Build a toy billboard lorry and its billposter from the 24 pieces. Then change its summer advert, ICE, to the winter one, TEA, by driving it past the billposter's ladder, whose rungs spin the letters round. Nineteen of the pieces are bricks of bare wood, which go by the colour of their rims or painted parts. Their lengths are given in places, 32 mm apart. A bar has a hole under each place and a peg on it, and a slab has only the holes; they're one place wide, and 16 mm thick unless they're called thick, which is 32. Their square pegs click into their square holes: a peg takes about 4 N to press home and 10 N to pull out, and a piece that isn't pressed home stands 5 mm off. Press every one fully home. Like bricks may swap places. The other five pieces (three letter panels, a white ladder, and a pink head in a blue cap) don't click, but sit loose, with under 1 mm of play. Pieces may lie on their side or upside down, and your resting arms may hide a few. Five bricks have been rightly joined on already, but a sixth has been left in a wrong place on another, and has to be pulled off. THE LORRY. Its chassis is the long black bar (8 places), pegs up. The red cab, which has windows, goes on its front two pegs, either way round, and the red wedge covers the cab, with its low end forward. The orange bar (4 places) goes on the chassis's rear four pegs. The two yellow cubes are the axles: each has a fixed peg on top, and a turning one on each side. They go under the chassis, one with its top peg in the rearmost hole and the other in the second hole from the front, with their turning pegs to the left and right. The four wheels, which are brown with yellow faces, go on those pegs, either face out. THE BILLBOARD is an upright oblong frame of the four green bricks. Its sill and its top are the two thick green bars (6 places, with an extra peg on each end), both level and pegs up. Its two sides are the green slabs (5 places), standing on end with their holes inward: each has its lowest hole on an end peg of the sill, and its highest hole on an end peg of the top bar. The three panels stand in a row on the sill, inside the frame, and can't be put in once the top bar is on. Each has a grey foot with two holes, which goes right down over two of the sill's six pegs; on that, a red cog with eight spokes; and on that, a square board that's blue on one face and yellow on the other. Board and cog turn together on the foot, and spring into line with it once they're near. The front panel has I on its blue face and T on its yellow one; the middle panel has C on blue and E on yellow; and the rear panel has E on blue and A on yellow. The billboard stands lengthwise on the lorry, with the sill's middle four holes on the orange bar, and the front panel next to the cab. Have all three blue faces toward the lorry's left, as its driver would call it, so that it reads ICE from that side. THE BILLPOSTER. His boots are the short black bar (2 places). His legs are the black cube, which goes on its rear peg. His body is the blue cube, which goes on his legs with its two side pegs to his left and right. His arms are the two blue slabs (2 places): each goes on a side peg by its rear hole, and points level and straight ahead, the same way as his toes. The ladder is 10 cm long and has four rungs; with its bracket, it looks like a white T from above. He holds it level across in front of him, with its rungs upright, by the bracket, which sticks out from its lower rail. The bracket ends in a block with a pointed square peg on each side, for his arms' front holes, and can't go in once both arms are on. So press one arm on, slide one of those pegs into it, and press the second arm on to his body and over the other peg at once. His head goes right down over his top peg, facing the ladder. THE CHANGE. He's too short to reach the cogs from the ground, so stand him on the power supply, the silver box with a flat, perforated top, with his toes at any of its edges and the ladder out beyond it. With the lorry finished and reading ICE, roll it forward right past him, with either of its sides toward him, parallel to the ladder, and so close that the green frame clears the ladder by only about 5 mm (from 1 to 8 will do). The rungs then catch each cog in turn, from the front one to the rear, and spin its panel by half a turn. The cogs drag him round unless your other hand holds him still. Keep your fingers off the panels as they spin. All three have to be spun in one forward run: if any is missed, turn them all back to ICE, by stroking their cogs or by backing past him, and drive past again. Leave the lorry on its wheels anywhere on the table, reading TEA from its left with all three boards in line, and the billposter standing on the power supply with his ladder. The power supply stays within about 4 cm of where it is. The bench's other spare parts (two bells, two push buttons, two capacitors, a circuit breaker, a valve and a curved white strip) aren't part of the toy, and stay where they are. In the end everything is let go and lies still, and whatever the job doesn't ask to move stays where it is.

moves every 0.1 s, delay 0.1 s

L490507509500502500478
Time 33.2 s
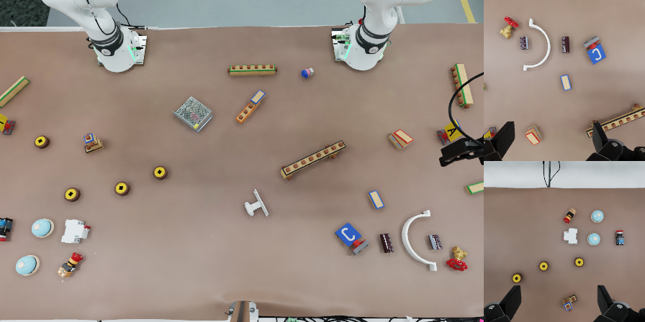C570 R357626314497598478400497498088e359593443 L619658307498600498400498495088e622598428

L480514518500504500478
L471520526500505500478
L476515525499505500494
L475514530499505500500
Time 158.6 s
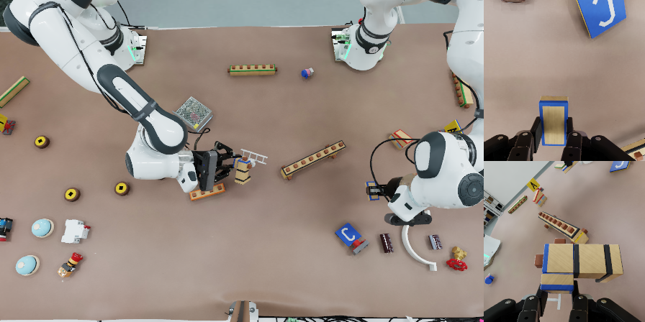C570 R492731337582553523485558420031e378628400 L600733312482595525402482497030e625617403

R517505510494499495490 L460468523498516518490
R519505512493498495490 L456473524497517520490
R520506513493498495490 L454477525497518521490
R521507513493498495490 L455483526496518521490
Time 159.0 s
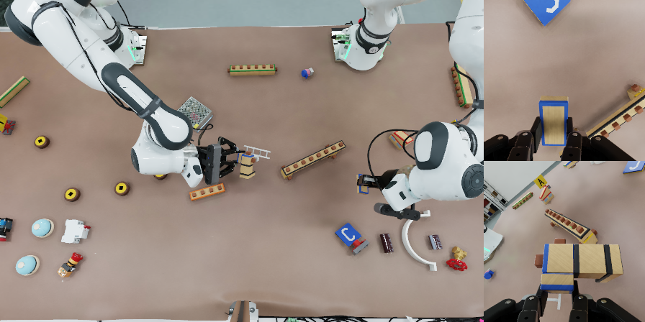C570 R495731342582552524490554416031e378628400 L590727316474593526406470513030e626613407

R521507513493498495490 L455488525495518521490
R522508512493498495490 L455491523494518521490
R522509512493498495490 L455492521492517521490
R523507507494499496490 L455493520491517521490
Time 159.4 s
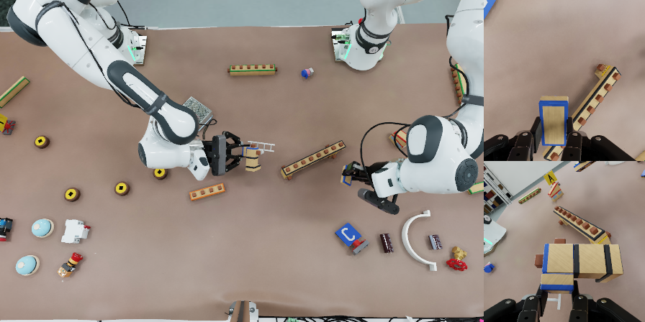C570 R499732347583551525497548412031e379628401 L578725322463588529418454534030e626612409

R523504502496500496490 L456492519491516520490
R523502498497501497490 L457491519490515520490
R524500495498502497490 L457491519490515520490
R521501492498503497490 L457491519489515521490
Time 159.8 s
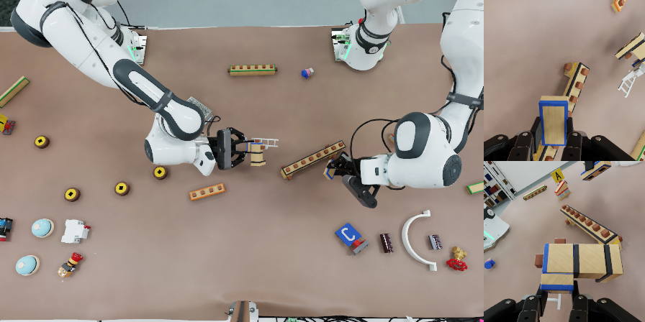C570 R503732351582551526501544410031e380629401 L566725328452583530436444553030e627611409

R518501490499503497490 L457491519489514521490
R515502489499504497490 L457491518488514521490
R513503488500504497490 L457492517488513521490
R513503488500504497490 L457493516487513521490
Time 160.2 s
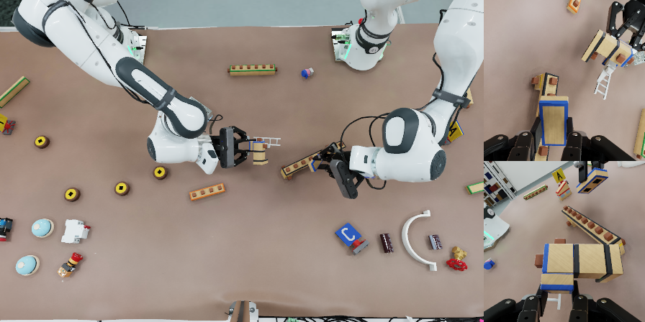C570 R504732352582551525501543410031e381629401 L552724334442575531461441571030e628611410

R513503489500503497490 L456493515487512521490
R512503491500503498490 L455494514487512521490
R510503494 L454495513487511522490
R506502496 L466495507491507517490
